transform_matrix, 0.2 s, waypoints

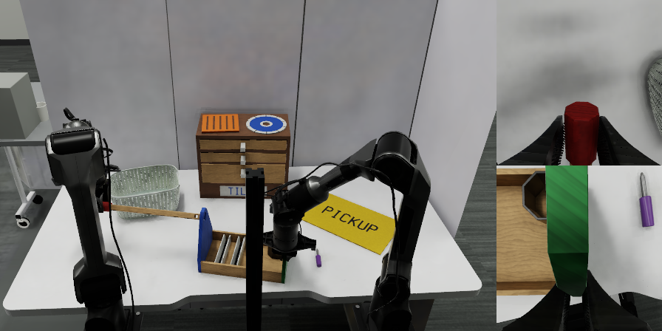R 165 -95 81, 33 -7 -94, -21 -98 0, 9. L 310 385 140, 0 -7 -100, 98 -20 2, 25. Camera -657 28 870, 84 -3 -54, -4 -100 0
right matrix: 0.919 -0.207 0.335 0.165 -0.195 -0.978 -0.068 -0.095 0.342 -0.003 -0.940 0.081; gripper: 0.009
left matrix: 0.205 0.979 0.001 0.310 0.976 -0.205 -0.073 0.385 -0.071 0.016 -0.997 0.140; gripper: 0.025

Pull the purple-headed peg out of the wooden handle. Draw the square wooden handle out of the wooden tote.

right matrix: 0.920 -0.206 0.334 0.165 -0.194 -0.979 -0.069 -0.095 0.341 -0.002 -0.940 0.081; gripper: 0.004
left matrix: 0.210 0.978 0.005 0.312 0.974 -0.208 -0.084 0.396 -0.081 0.023 -0.996 0.142; gripper: 0.000
